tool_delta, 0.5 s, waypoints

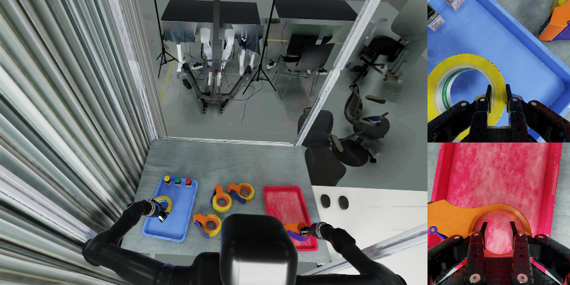R 505 1193 353, -19 93 32, 98 14 17, 34. L -250 1197 445, 35 90 24, 57 0 -82, 22. Camera 1284, 1 78 62, 100 -2 0

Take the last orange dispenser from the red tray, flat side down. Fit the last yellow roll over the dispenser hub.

R529414490537489533541 L539520467497501501478
